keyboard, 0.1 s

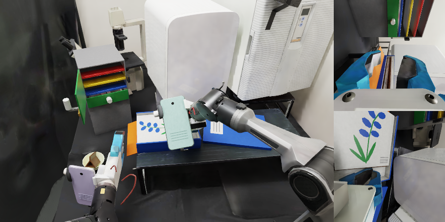R 69 556 657, -19 71 68, -20 -70 68, 0. L -160 569 580, -7 4 100, 0 -100 4, 40. Camera 744, 0 61 79, 100 1 0

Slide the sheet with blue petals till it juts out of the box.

R> a4 L> x1
